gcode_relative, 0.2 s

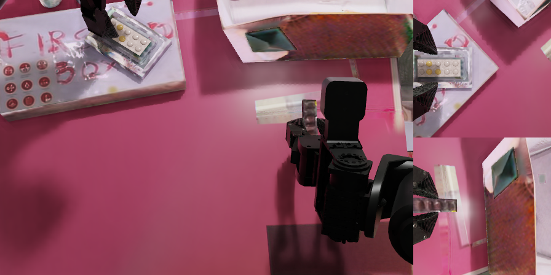R 453 -158 50, 64 0 -77, 1 -100 0, 21. L 594 139 105, -12 -11 -99, -85 53 4, 44. Camera 156 -7 856, 32 1 -95, 3 -100 0

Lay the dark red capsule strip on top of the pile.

T1 G91 G1 X6.1 Y28.5 Z5.4 A0.4 B-0.3 C5.7 S11.0
T2 G91 G1 X0.0 Y0.0 Z0.0 A0.0 B0.0 C0.0 S44.3
